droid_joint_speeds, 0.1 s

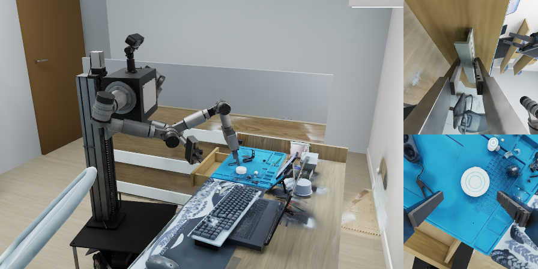R joints 161 -112 -90 -42 -8 98 0, 637 -75 69, 26 9 -96, 30 -95 -1, 73. L joints -59 -90 101 -111 -77 39 0, 431 139 -53, 63 -75 -21, 14 -15 98, 16. Torso joints 525. Base. Camera 723 -1730 809, -15 93 -34, 99 16 0

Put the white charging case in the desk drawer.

[0.07, 0.00, 0.00, 0.12, 0.00, -0.06, 0.00, 0.20, 0.00, 0.00, 0.00, 0.00, 0.00, 0.00, 0.00, 1.00, 0.000, 0.000, 0.000, 0.00]
